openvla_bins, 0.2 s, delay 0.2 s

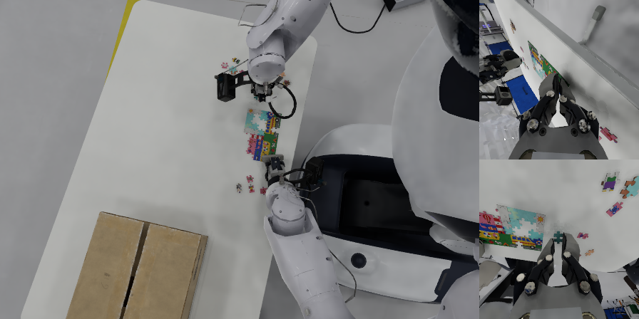R 61 -182 1004, 0 25 97, -3 -97 25, 12. L 90 -5 986, -6 -59 80, 5 80 60, 0. Camera 968, 0 -23 -97

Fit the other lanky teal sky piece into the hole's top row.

126 139 130 128 130 138 22 128 128 128 128 128 128 0
